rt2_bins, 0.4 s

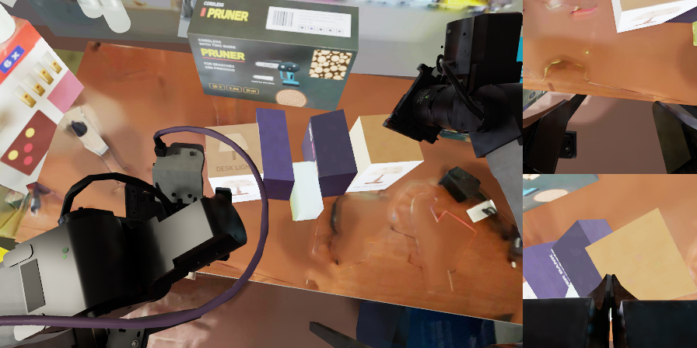R 430 -215 237, 60 7 -80, -30 -91 -30, 0. L 207 105 226, 60 5 -80, 4 -100 -3, 87. Camera 115 -19 708, 37 4 -93, 11 -99 0

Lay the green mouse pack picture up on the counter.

0 130 101 128 143 135 104 255 126 92 119 129 121 128 0
